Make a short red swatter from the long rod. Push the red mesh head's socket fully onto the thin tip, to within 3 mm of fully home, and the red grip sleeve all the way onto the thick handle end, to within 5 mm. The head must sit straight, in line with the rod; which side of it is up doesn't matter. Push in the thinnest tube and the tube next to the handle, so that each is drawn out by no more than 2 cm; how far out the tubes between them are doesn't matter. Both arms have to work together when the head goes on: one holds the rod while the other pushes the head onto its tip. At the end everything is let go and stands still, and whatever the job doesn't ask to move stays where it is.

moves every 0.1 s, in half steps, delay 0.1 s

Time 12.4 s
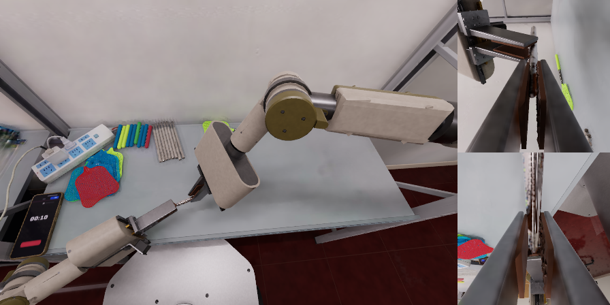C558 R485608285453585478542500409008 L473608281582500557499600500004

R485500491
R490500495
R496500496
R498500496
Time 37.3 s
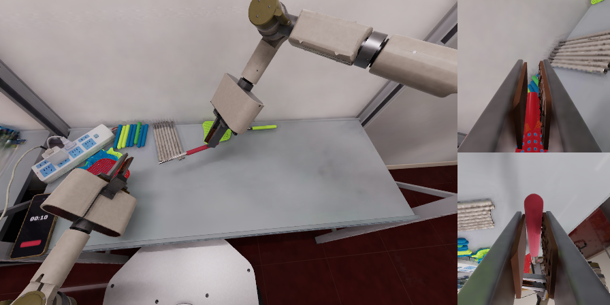C558 R492607322454580462541481411011 L440608311512521597556579476008

L551492472520530550493
L547494470522528550493
L547496466522526550493
L536500483511514529493
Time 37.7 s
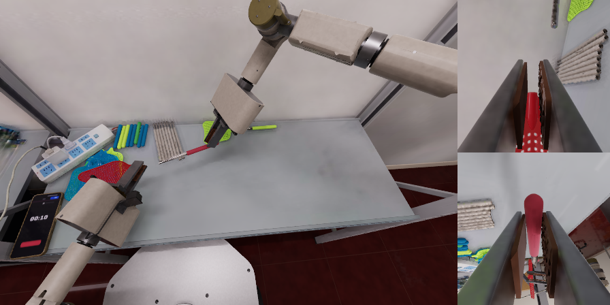C558 R492607322454580462541481411011 L451606305527513595516597482008

L524500502501504506493
L514498505
L504500502
hold
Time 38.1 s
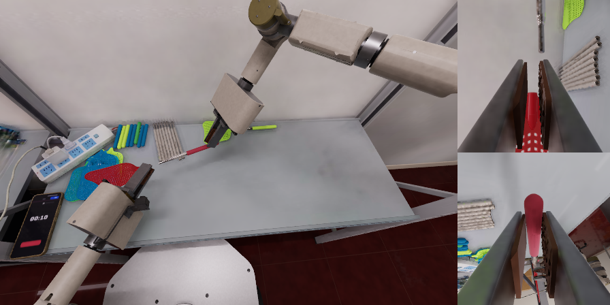C558 R492607322454580462541481411011 L455606304530513595507599484008

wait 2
L516504505500506500493
L531510513500512498493
L529508515500508498493
L523504512500504500493
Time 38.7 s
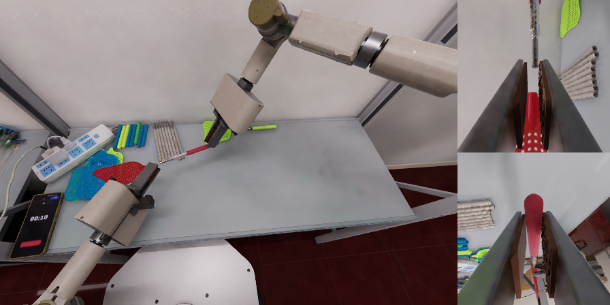C558 R492607322454580462541481411011 L458608306534513593507598484008

L516500505
L508500503
L504500502
hold
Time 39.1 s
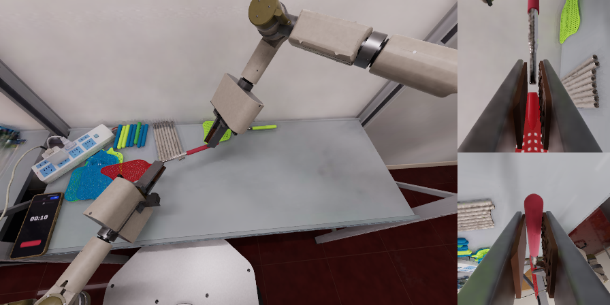C558 R492607322454580462541481411011 L461608307536513593507598484008

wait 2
L502500502
L506500505
L506500505
L506500503
L508500503
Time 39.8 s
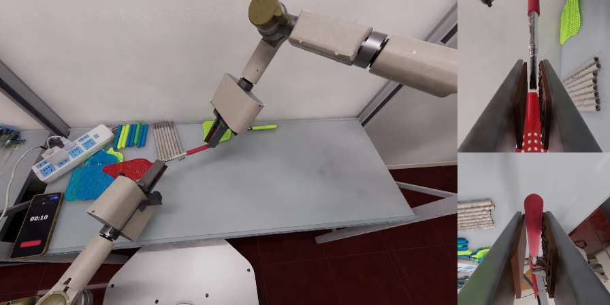C558 R492607322454580462541481411011 L462608308536513593507598484008

L508500503
L510500505502496500493
L509500507502492500493
L508500503
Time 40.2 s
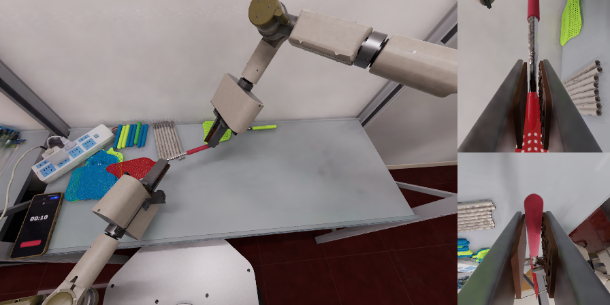C558 R492607323454580462541481411011 L464608309534512593507599484008

L506500501
L502500500
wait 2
L504500502
L508500503
L510500503
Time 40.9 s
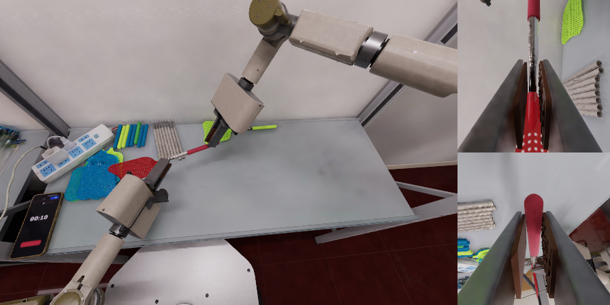C558 R493607323454580462541481411011 L464608309532512594507599485008

L510500505500498500493
L512500505
L514498503
L512498503
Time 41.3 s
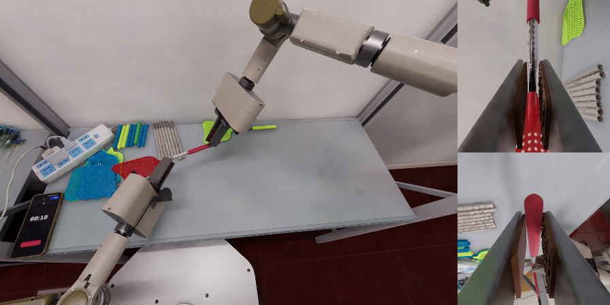C558 R493607323455581462541481411011 L466609310531512594507599485008

L510498505
L510498505
L510498503
L508500501
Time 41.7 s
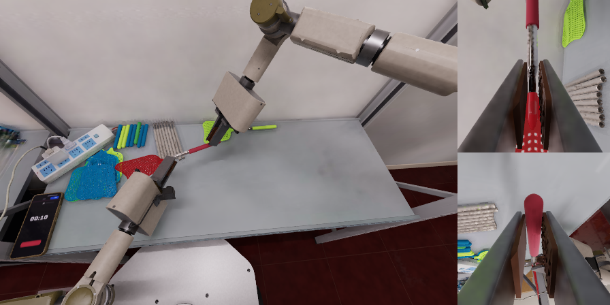C558 R494607324455581463541481411011 L468608311531512594507599485008

L508500501
L506498501
L504498500
R496498498
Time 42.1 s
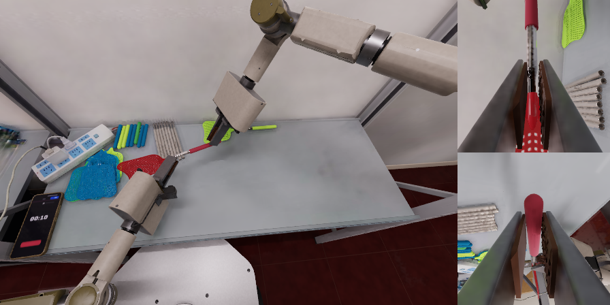C558 R494607324455581463541481411011 L468609312530512594507599485008

R496498498
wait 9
R498500498521500512490 L502498500488500495493
R498498496544500522490 L502498500479500490493
R507498493550500525490 L504494498477502488493
R507500491550500525490 L504496498479502488493
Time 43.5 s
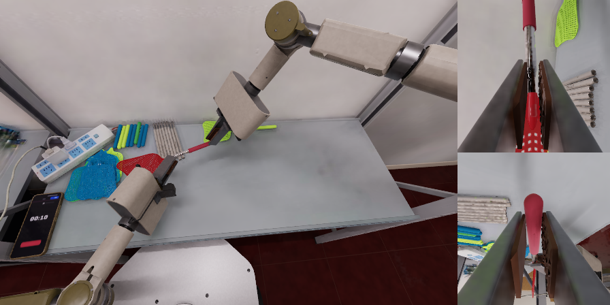C558 R493607324447582481542506410011 L468609312530521593511596475008

R505502490550500525490 L502496500479502488493
R505502490550500525490 L502496500477500488493
R505504488550500525490 L502494500477500488493
R507506489548500524490 L504494498477502488493
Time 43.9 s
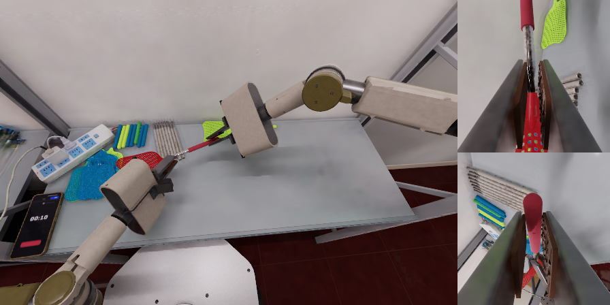C558 R493606324432572512538549422011 L468609312533533588518590459008

R505508490525500512490 L504494500487502493518
R505508490 L502494500498500498518
R498500496 L502496500500500500508
hold
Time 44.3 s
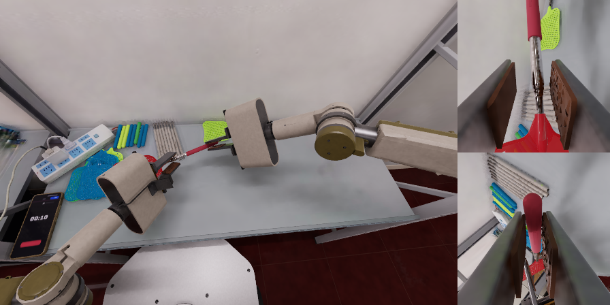C558 R492606321426564521534563430011 L469608312536539585522585452025

hold
hold
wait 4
L503492486500500500505
L508484473500500500505
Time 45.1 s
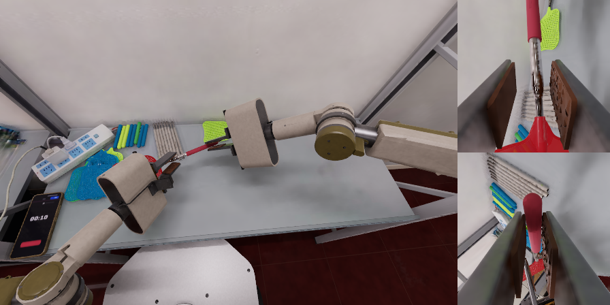C558 R492606321426564521534563430011 L469608311536539585522585452026

R516518497479502492490 L517482471500500500506
R535536495455502484490 L520482476
R538534497449500481490 L513490487
R534532499449502483490 L504496496
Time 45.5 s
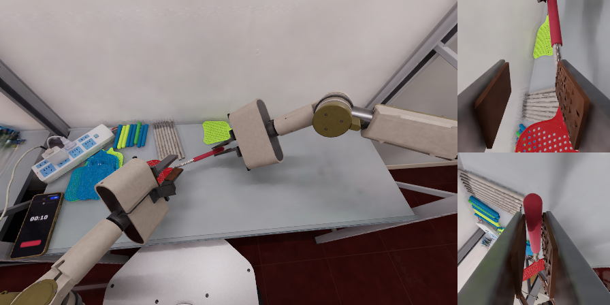C558 R498613320432573507538543418011 L472604306536539585522585452033

R532534499449502481490
R532534499449502481490
R528536501455502484490
R524540500459502486490
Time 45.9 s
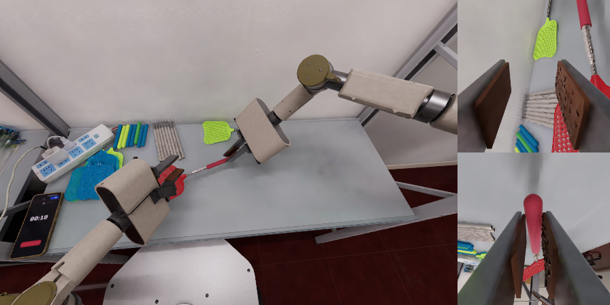C558 R506621319443579478540504408011 L473604306536539585522585452033

R518544502471500489490
R510546505480500494490
R504536502488500497490
R502528500494500497490
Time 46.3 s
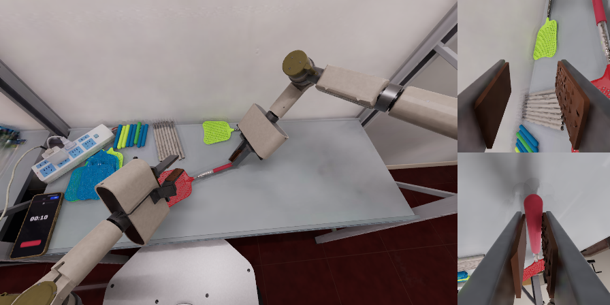C558 R510629320448577463539483409011 L473604306536539585522585452033

R500520500
R498514500
R498506500
hold
